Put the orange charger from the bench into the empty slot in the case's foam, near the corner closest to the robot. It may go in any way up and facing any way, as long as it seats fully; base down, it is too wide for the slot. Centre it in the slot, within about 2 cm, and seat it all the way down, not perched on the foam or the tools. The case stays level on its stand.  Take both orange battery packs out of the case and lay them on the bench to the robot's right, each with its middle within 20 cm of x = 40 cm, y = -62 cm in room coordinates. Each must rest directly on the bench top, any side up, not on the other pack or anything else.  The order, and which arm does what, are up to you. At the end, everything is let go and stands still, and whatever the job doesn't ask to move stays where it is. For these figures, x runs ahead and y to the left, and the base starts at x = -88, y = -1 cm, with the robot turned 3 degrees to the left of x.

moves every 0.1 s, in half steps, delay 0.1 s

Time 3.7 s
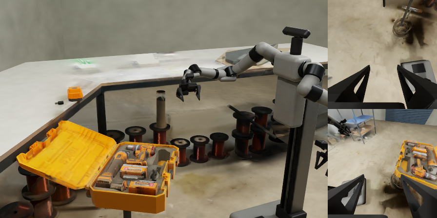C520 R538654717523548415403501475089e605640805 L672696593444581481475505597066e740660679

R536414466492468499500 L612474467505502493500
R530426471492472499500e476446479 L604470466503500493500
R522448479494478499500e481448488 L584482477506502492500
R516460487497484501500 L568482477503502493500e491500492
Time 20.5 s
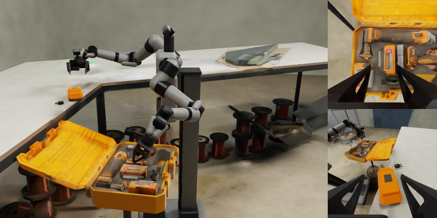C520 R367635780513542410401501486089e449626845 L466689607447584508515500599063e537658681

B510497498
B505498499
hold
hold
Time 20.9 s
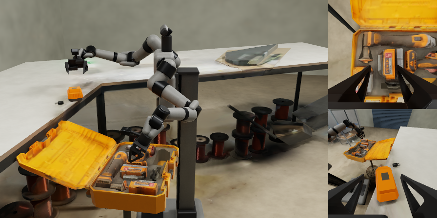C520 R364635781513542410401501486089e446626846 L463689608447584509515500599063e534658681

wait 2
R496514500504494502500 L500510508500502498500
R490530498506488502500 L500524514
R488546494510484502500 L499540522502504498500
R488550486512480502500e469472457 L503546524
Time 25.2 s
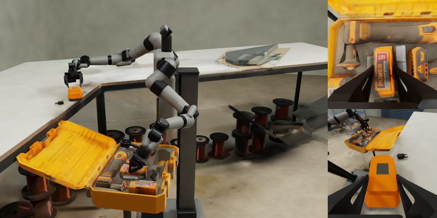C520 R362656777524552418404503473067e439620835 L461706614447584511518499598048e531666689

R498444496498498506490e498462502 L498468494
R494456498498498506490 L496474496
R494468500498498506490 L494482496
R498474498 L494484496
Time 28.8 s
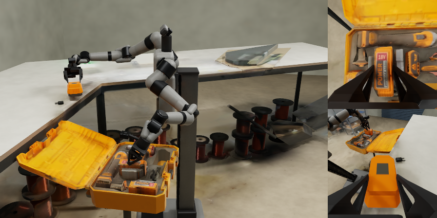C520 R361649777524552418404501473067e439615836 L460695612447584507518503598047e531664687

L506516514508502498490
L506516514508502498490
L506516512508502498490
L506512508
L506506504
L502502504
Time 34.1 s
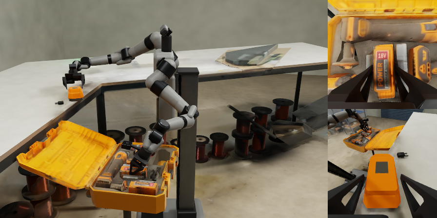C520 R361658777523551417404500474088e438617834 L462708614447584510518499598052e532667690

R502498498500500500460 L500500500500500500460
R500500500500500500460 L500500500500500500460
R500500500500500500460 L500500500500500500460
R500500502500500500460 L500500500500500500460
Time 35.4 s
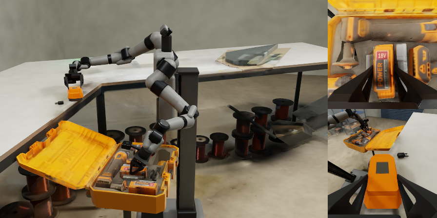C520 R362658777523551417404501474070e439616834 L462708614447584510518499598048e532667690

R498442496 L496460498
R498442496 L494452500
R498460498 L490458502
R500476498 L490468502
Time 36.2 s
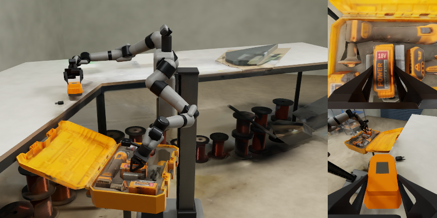C520 R361650778522552417403500474070e439613836 L462704614448585510517498599048e532666689

R500488498 L492486500
R500488498 L492490500
R500492500 L494492500
R500494500 L496494500
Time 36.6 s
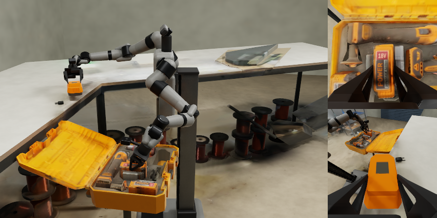C520 R362649777523551417404500474070e439613836 L462703614448585510517499598048e532666689

L494494502
L496494500
L496494500
L498496500
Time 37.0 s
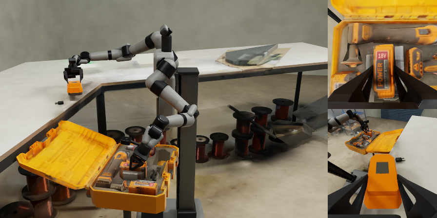C520 R362649777523551417404500474070e440612836 L462703614448585510517499598048e532665688

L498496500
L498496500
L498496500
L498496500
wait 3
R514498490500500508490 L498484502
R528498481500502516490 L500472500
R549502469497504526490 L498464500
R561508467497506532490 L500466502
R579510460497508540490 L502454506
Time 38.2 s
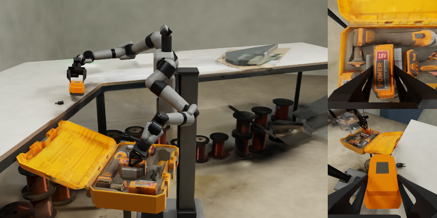C520 R369647771515553416404486474070e446610844 L461697613447584510518500598048e532664687

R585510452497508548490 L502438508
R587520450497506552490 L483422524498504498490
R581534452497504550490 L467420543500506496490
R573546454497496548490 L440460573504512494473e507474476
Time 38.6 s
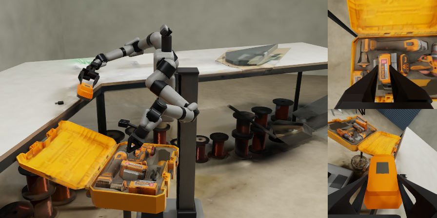C520 R386650759494552415413455478070e457607855 L458681616446584509519502598017e531662685

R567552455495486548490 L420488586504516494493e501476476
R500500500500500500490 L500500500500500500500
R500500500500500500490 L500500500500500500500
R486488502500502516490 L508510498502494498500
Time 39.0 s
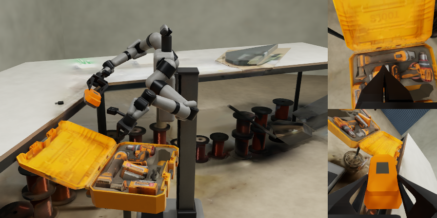C520 R395657755489551415422442476070e460608857 L446672625445583512527504596000e530658680

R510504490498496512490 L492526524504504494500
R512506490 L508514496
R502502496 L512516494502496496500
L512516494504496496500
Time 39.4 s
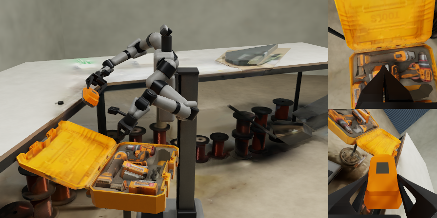C520 R394657754487551415426438475070e459608857 L446672627446583513528503596000e531659681

L512516494502496496500
L510514494
L508510496
L508508496
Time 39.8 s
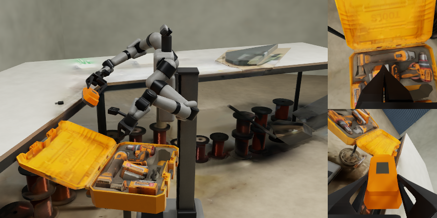C520 R395656754487550414426438475070e459608857 L446673627446583513527502596000e531659681

L506504496
L504502498
L502502498
hold
hold
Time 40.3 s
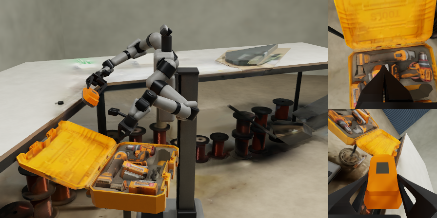C520 R395657754487550414426438475070e459608857 L446674627446583514527502596000e531659681

L502498498
L502498498
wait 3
R510512492500496506490 L516506488502498504514
R520522486500494514490 L533514479504496508512
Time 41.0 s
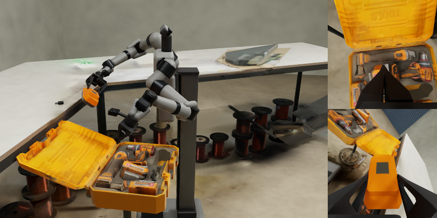C520 R394657754486550414427437475070e459609857 L447674626446583513527502596001e531659682

R539542473497490524490 L559528461508494514535
R555554463495486530490 L573534454510492518525
R567564449495482536490 L573540458512492520540
R571570445495480542490 L565540465514494522527e513510524
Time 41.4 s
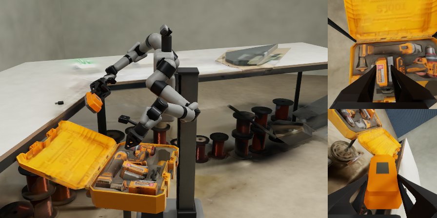C520 R401667749483546413442424471070e459614856 L459681617440579512521502598040e533663687

R567566447493480540490 L538544479510496520518
R561558453493484536490 L522552488508496516505
R545548463495488530490 L498544504508500514500
R537540469497490526490 L494530504506498512500
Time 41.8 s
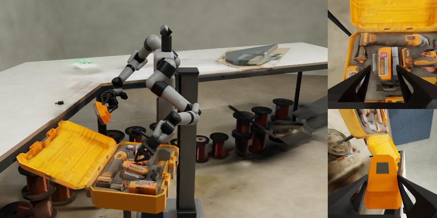C520 R415680740484539409470411467070e458625853 L469692612434574512517499599063e535665691

R523526477498494518490 L484506506504502510500
R518518482498496514490 L484492506504502510500
R508506490498498506490e506520498 L484486506502502508500
R500500496e506512502 L484484506502502508500
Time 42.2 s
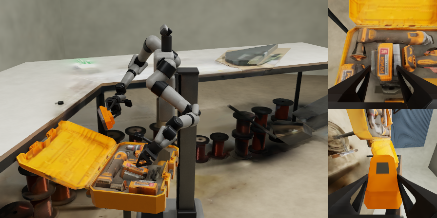C520 R420686736485536408482407467070e458631851 L470696612432573512516498599063e534666692

R496494498 L486486506502502508500
R498494500 L486486506502502508500
R496492500 L490490504502502506500
R496492500 L492492502
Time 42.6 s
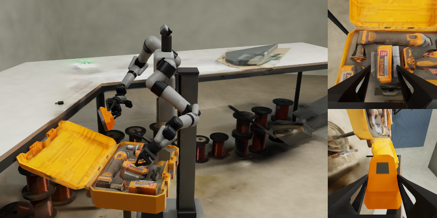C520 R420687736485536408482407467070e458632851 L468695612431571513516498599063e534666692

R496494500 L496494502
R496496500 L498496502
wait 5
L496512502498502506500
L494526504496502514500
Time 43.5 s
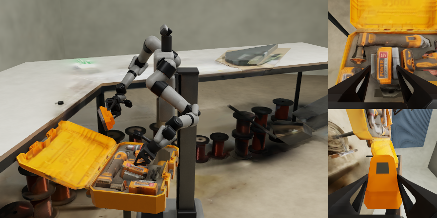C520 R420686736484536408482407467070e458632851 L467695613429569514518498598063e534667692

L496536504500500516495
L500532502500498512495
L494524500500498506494
L490522500
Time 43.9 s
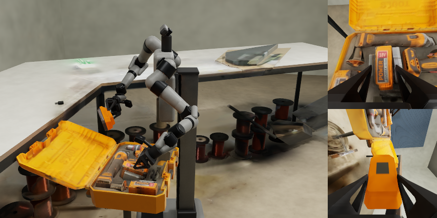C520 R420686736484536408482407467070e458632851 L466701613424563514519501598058e532669695

L492522500
L496522498
L500516498
L504510496
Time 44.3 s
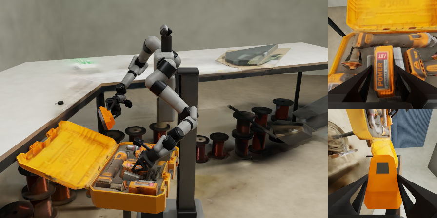C520 R420686736484536408482407467070e458632851 L464704614423562514519501598056e531670695

L504504496498498498460
L504504496498498498460
L504504496498498498460
L504504496498498498460
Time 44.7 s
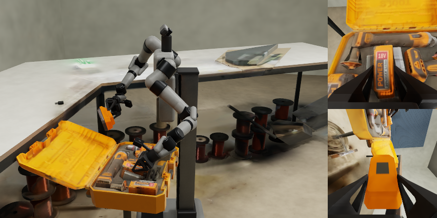C520 R420686736484536408482407467070e458632851 L464704614423562514519501598048e531670695

L502504496500498498460
L502504496
L502502496
L502502498
L502502498
hold
hold
L502502496
hold
L502502498
L502502498
L502502498
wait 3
L502502498
L502502496
hold
L500496496
L498488496
L498476496
L498468498
L496454498496502492490
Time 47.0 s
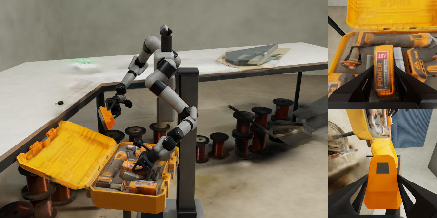C520 R420686736484536408482407467070e458632851 L464704614423562513517500599048e531670695

L496446500494504486490
L490442502493506474490
L486442504493506466490
L486446504491508464490
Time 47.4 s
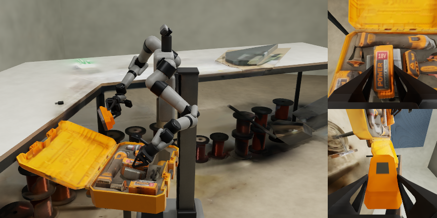C520 R420686736484536408482407467070e458632851 L464698614431571512515499599048e533667693

L486450502491508466490
L492464502495506478490
L494476502496504492490
L498484500
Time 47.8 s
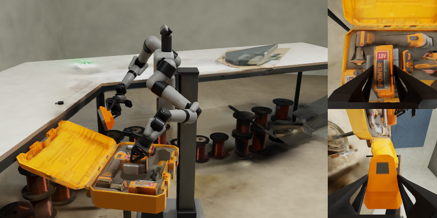C520 R420686736484536408482407467070e458632851 L463692614445583511517498599048e535662687

L498486500
L498486500
L498486500
L498486500
L496490500
L498494500
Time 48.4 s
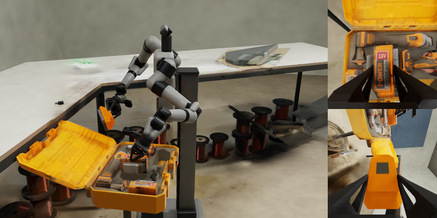C520 R420686736484536408482407467070e458632851 L463691614445583511518499598048e535662687

L500496500
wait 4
L498476504
L496454506
L476434521498504500490
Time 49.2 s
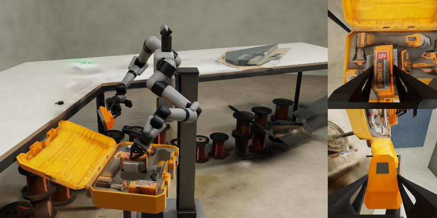C520 R420686736484536408482407467070e458632851 L463688614445583511518499598048e535661686

L455432541500508500490
L424454572500514500490
L404474586500518500490
L392488597502520502490
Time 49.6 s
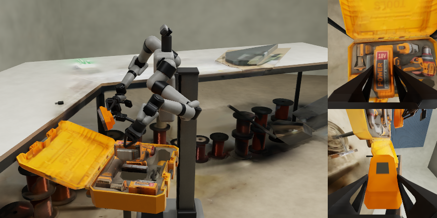C520 R420686735485536408482407467070e458632851 L453678624448584513524500597048e534659683

L392486593502518502490
L392482593502518504490e465480461
L390482599504520504490e457474455
L391482603506522502490
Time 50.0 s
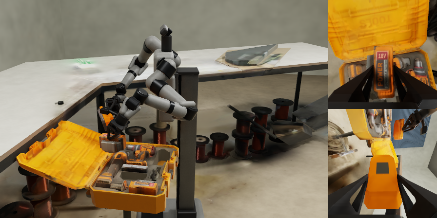C520 R420686735485536408482407467070e458632851 L433677641450585518535501594048e527657677

L391482603506522502490
L394474601504520504490
L397470604502520504490
L403464608502520504490
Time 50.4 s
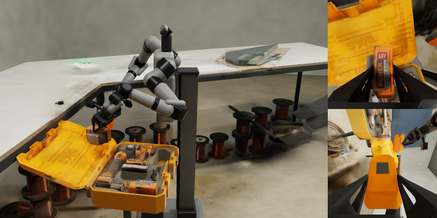C520 R420686735485536408482407467070e458632851 L413675661454585525547499588048e514653669

L409460612504520504490
L417450616504518504490e403450472
L423444618504514504490e398446480
L431436620502512504490
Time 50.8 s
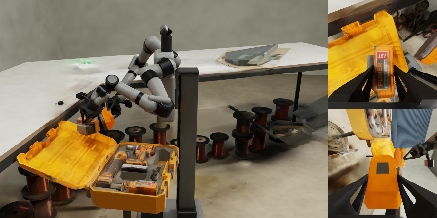C520 R420686736485536408482407467070e458632851 L397671682457585531557498582048e496647664

L437432623502512504490
L445422631504512506490
L449420631506510506490
L449424629504508506490
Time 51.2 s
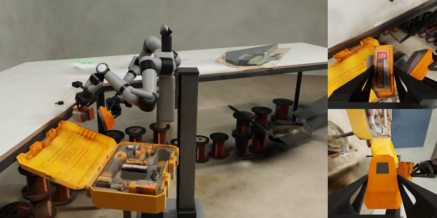C520 R420686736485536408482407467070e458632851 L387662706460586533562499578048e476639665

L455428633506510504490
L459432643506514504490
L457436643506514504490
L460446649506514502490
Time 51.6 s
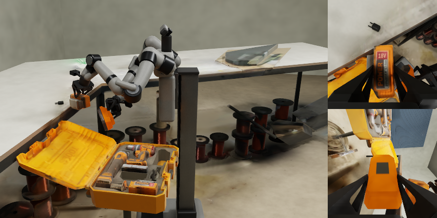C520 R420686736485536408482407467070e458632851 L379653728460585534566501575048e458631674

L464450653506514500490
L466456657506514500490
L466460659506516500490
L466468661506516500490e446426593
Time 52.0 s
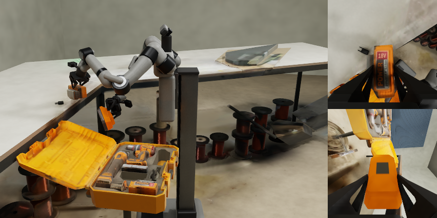C520 R420686736485536408482407467070e458632851 L370648753463586536570500571048e443625691

L458470657504514504490e456412595
L459470643504512504490
L461474643502514506490
L467500625502510504490
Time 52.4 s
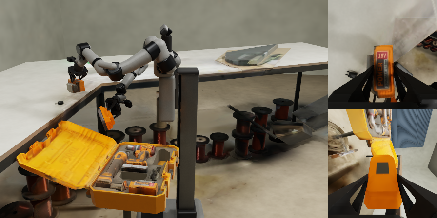C520 R420686736485536408482407467070e458632851 L362646779467585540575498566048e435613709

L472518605502508504490
L478528576e498474570
L483528556e501480556
L491516538
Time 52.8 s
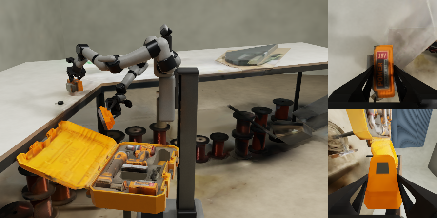C520 R420686736484536408482407467070e458632851 L356652795468585542577497564048e433608724

L495508532
L501512524
L502518516
L504512514
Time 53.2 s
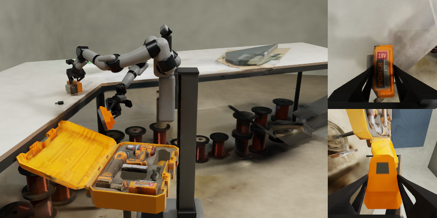C520 R420686736484536408482407467070e458632851 L355655798467584542577498563048e433607728

L502502514
L502502508498502502522
L502500502498502502522
L504502502498502502521
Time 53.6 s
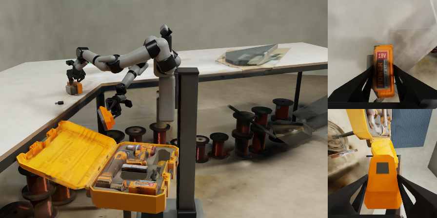C520 R420686736484536408482407467070e458632851 L355656798467584543577498563056e433608727

L506502504498502502505
L504506502
L504508502
L506510504
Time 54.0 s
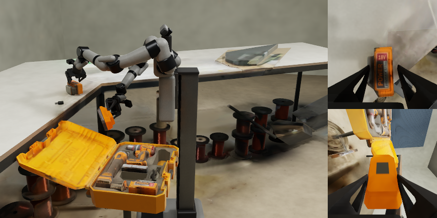C520 R420686736484536408482407467070e458632851 L355655798466584543578499563069e433608727

L506510504
L504506504
L502504502
L502504502
L504500502
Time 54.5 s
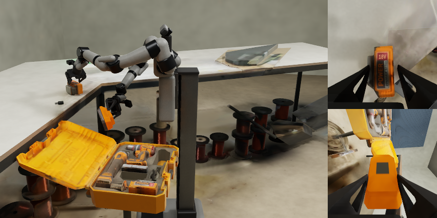C520 R420686736484536408482407467070e458632851 L355656798466584542578500563069e433608727

L502498502
hold
L508482492
L516464484
L531438463
L533424439
